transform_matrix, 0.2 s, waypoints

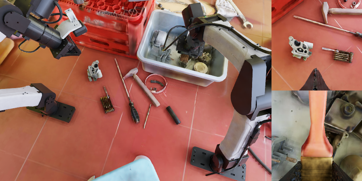R 400 -127 104, 33 3 -94, 5 -100 -2, 34. L 174 244 229, 29 -39 -87, -63 -76 14, 0. Camera -113 -59 728, 39 12 -91, 31 -95 1
right matrix: 0.942 0.049 0.333 0.400 0.040 -0.999 0.033 -0.127 0.335 -0.018 -0.942 0.104; gripper: 0.034
left matrix: 0.721 -0.630 0.287 0.174 -0.512 -0.764 -0.392 0.244 0.466 0.136 -0.874 0.229; gripper: 0.000

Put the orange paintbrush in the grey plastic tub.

right matrix: 0.948 0.031 0.317 0.400 0.032 -0.999 0.003 -0.132 0.317 0.007 -0.948 0.085; gripper: 0.000
left matrix: 0.721 -0.630 0.288 0.175 -0.512 -0.765 -0.392 0.244 0.467 0.135 -0.874 0.230
